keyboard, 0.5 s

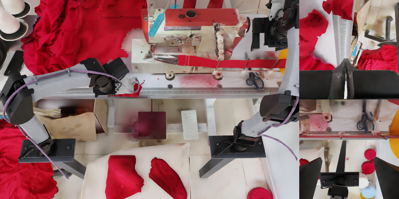R 413 719 554, 1 88 47, 100 -2 1, 87. L -212 913 481, -3 95 30, 5 30 -95, 0. Camera 1018, -1 90 43, 100 1 0

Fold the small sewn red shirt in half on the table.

L> d47 f36 s1 k2 e2 j1
